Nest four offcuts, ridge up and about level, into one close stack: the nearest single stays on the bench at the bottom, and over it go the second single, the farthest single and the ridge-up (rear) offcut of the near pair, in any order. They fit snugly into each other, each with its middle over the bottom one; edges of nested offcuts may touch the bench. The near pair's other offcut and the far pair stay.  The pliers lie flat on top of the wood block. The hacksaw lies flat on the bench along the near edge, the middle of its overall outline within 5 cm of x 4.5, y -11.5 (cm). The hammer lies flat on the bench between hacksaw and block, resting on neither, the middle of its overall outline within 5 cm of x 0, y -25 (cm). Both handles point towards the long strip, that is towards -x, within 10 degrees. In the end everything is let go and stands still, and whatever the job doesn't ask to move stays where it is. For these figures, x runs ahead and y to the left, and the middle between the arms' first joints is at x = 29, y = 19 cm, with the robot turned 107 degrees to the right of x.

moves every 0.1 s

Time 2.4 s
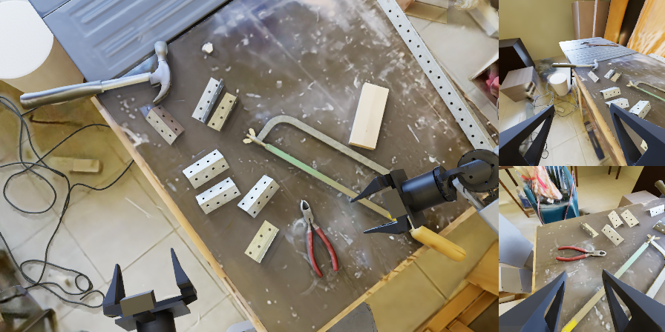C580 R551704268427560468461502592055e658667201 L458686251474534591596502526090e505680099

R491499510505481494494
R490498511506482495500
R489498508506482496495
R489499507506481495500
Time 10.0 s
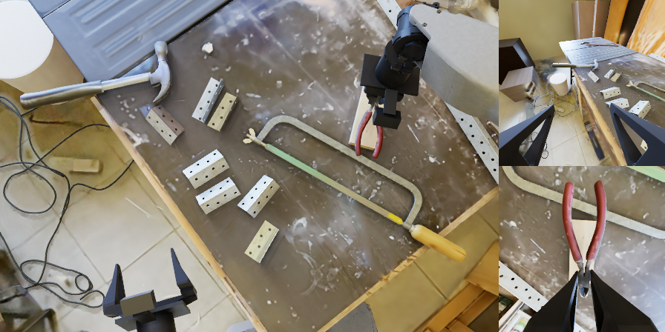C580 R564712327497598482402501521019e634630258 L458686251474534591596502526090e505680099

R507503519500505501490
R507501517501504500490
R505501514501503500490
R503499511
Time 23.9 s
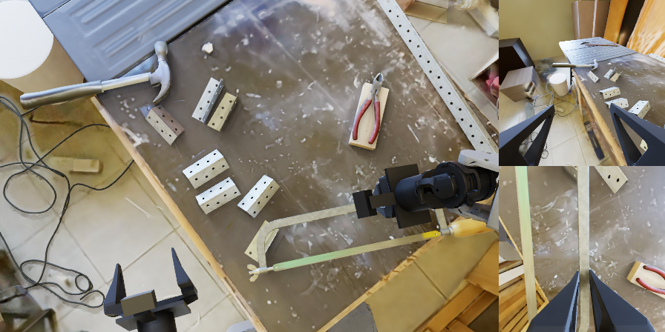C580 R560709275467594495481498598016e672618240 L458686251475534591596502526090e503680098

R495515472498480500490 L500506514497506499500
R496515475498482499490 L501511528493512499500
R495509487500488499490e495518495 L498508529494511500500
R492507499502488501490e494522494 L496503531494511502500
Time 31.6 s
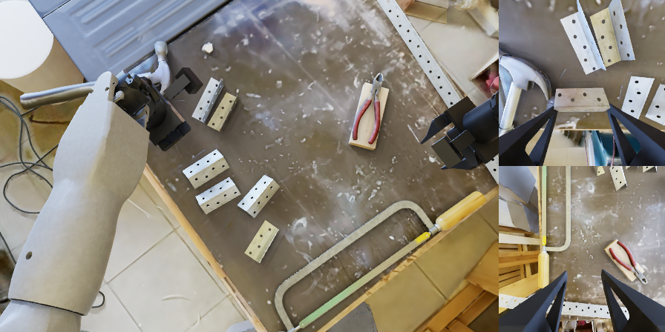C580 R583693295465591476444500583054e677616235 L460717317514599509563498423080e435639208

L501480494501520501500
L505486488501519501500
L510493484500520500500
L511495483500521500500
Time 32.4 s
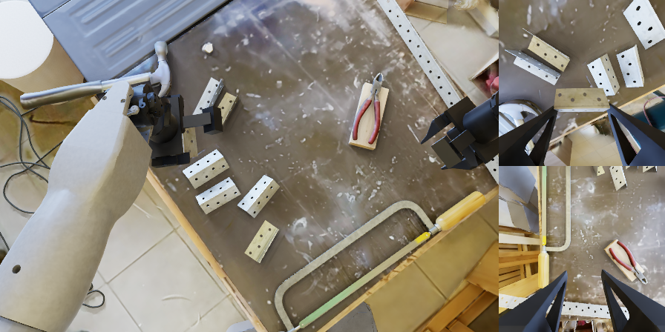C580 R583693295465591476444500583054e677616235 L468711306517598500507499400080e427632205

L510498484500520501500
L511498484501520501500
L511497484501521500500
L511497484500521500500
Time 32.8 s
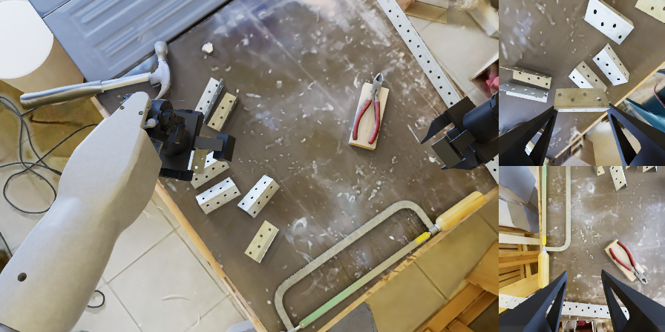C580 R583693295465591476444500583054e677616235 L473711299517599496477499403080e425631204

L510497485500520500500
L511497485500520500500e498502496
L511498484500520500500e498502496
L511500483500520500500
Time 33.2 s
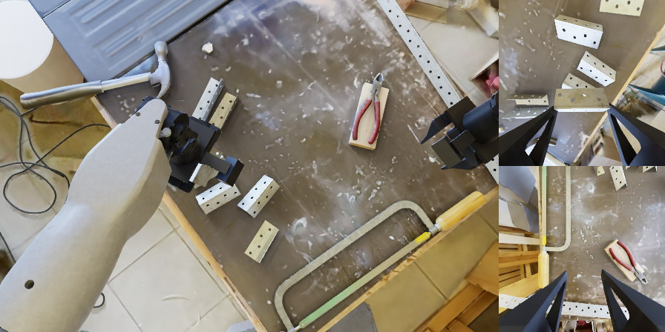C580 R583693295465591476444500583054e677616235 L478710293515599491451500413080e424630203

L512501481500521500500
L511499482500521501500
L511498484500520500500
L510497486501520500500
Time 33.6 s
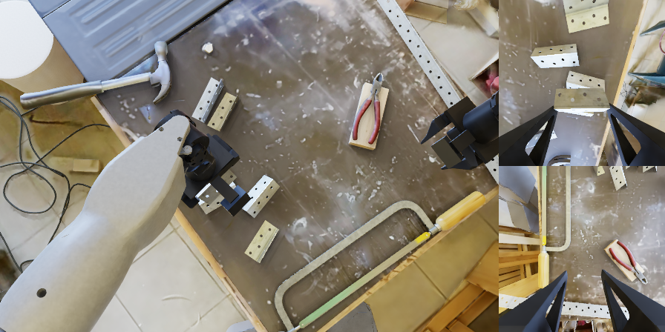C580 R583693295465591476444500583054e677616235 L483711285512598487427499431080e423630203

L505497492501512500500
L504499493500510500500
L504501492500512501500
L505502491500513501500
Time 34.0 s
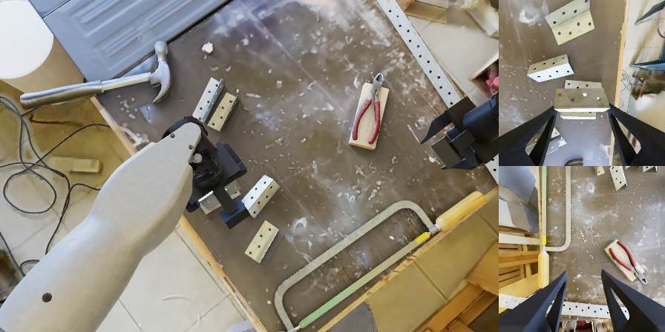C580 R583693295465591476444500583054e677616235 L485711282509598485417499444080e423629203

L505500494500508500500e501504498
L501502499e501505498
L500506500
L499509498
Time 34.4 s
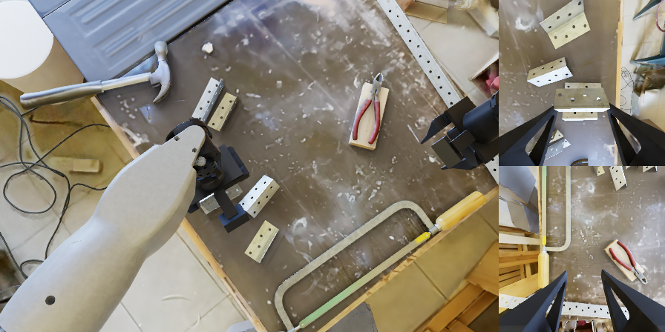C580 R583693295465591476444500583054e677616235 L485711282508599485414499448080e423630202

L500510498
L501509499
L501505500
L500502500
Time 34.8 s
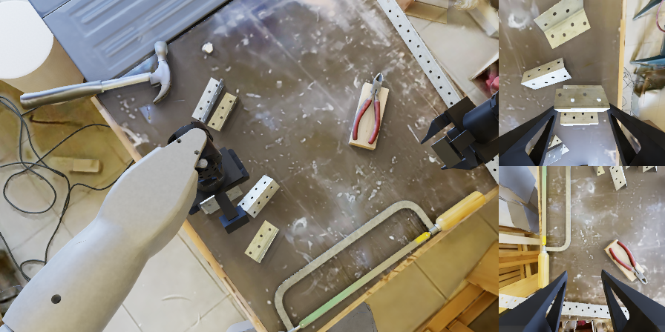C580 R583693295465591476444500583054e677616235 L485714281508599485414499448080e424631202

hold
hold
L499508500
L497516501
L497517499
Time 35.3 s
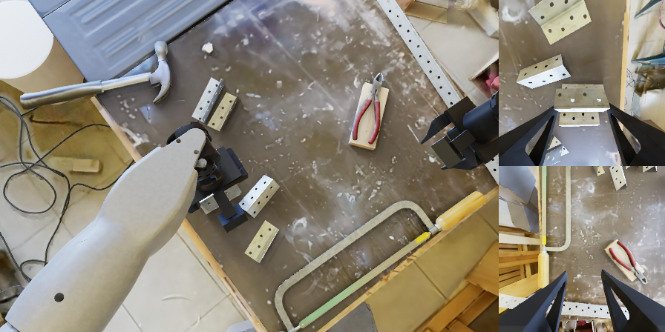C580 R583693295465591476444500583054e677616235 L485718282508599485414499448080e425632202

L500513498
L501506499
L502503500
L500502500501500500514
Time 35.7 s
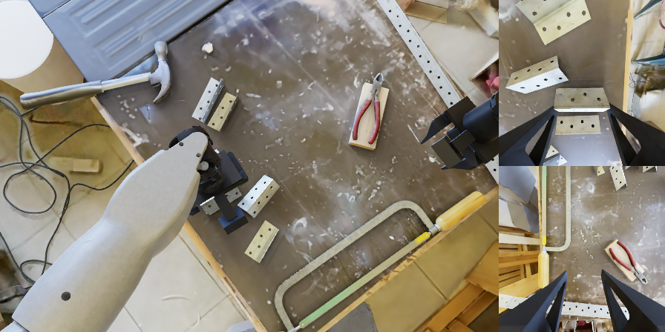C580 R583693295465591476444500583054e677616235 L485720281508599485414499448080e425633202

L499501500501500500511
L499500499500500500508
hold
hold
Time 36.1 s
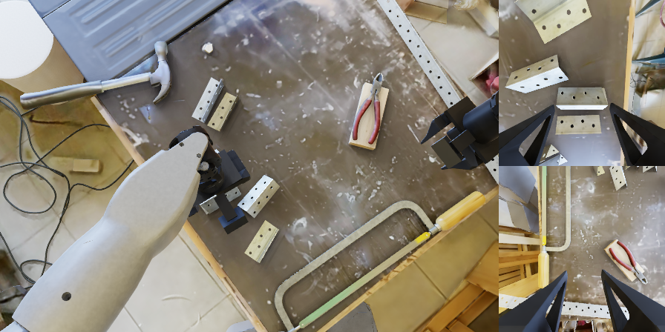C580 R583693295465591476444500583054e677616235 L485721282508599485414499449089e426633202

hold
L500492500
L501484500
L494479510508499501500
L483476522517497503500
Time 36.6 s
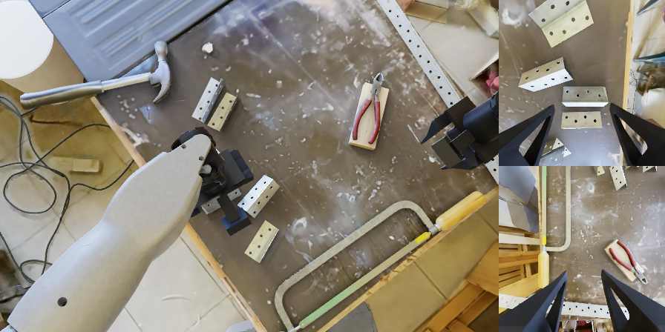C580 R583693295465591476444500583054e677616235 L486716283507599492414502449089e424632201

L476486524517496504500
L479498517512497503500e492502488
L484504513509498502500e497505491
L491510505506499501500
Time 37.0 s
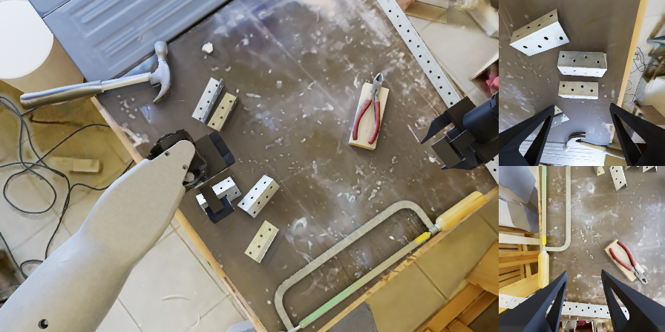C580 R583693295465591476444500583054e677616235 L477713292503599511416509446089e420631197

L494508503503499501500
L497505504
L501505503
L501507503
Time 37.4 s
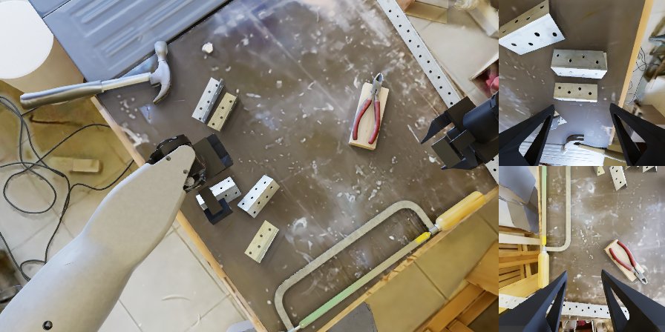C580 R583693295465591476444500583054e677616235 L476716292503599512416509446089e420632197

L504507503
L504508502
L503506502
L501503501
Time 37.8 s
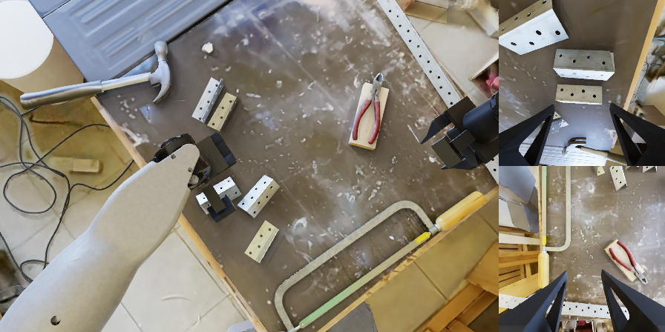C580 R583693295465591476444500583054e677616235 L478718293503599512416509446089e421633198

hold
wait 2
L500504503501502501500
L501507504501503501500
L502508503
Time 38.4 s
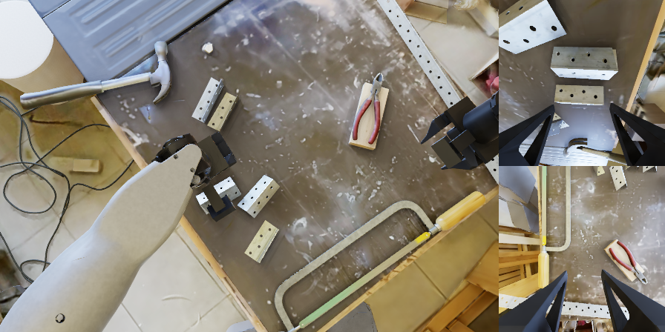C580 R583693295465591476444500583054e677616235 L478719294502599513415509448089e422633198

L504506502
L505504503
L506503503
L505504502499500501500
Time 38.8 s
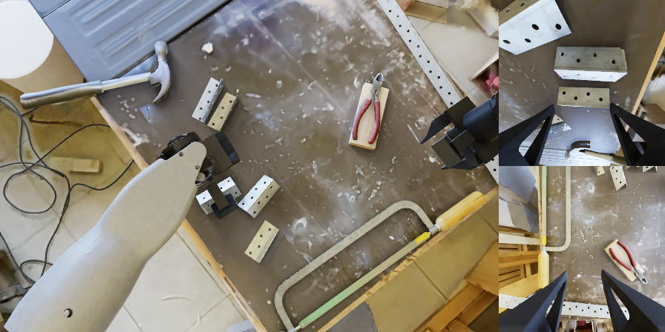C580 R583693295465591476444500583054e677616235 L479721295502599513415509448089e424634200

L504506502499500502500
L501505500498500503500
L499503499497500504500
L499501499497500505500
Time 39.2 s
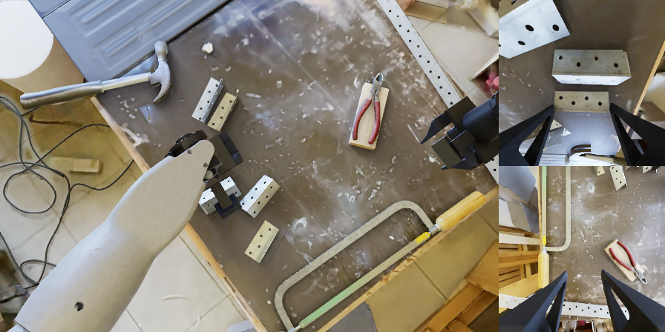C580 R583693295465591476444500583054e677616235 L480723295498599511415504448089e426635201

L499500500497500505500
L501498502499500502495
L501498503500499500495
L499498502500499500490
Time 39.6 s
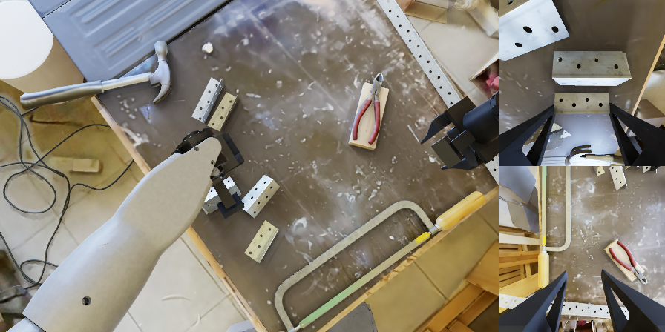C580 R583693295465591476444500583054e677616235 L480723295494599508415499448084e427635203

L499499501500500500490
L499499500500500500490
L499499500500500500495
L500499501500500500495
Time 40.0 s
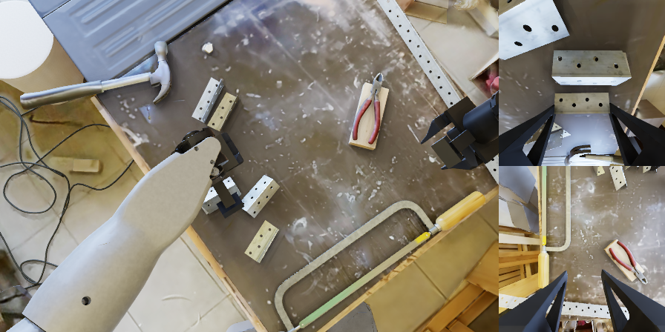C580 R583693295465591476444500583054e677616235 L480723295494599508415499448084e427635203

L500485501500500500495
L500472500500500500505
L507465489
L508465479501502500500
